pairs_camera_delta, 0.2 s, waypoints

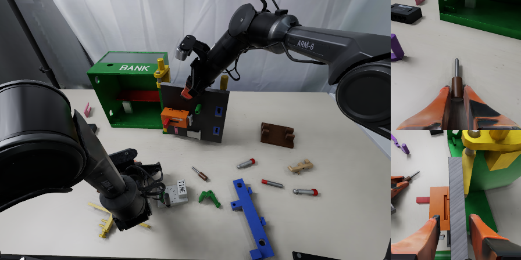R -22 -111 504, -58 43 69, 29 -69 67, 36. L -202 111 556, -35 -22 91, 91 -28 29, 13. Camera 481, 0 -72 -70

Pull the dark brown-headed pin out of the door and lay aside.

R: position x=+4 y=-5 z=+5 rotation rx=-0.4 ry=-0.5 rz=+0.4 grip=+1 | L: rotation rx=+0.0 ry=+0.0 rz=-0.1 grip=-13
